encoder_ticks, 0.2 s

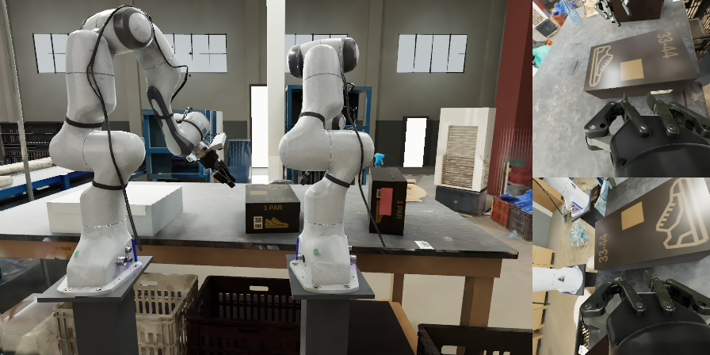R joints 3 21 -17 -111 28 94 71, 470 -309 166, -43 50 -75, 87 0 -50, 44. L joints -12 0 -20 -144 -88 153 -39, 433 -13 169, 20 -65 -73, -97 -2 -25, 44. Camera -883 -130 437, 98 -2 -19, -2 -100 0
2079,2284,1857,785,2363,3117,2852,44,1915,2052,1822,410,1050,3793,1601,44

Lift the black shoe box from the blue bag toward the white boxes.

2076,2290,1857,785,2352,3108,2830,44,1912,2080,1820,431,1017,3814,1626,44
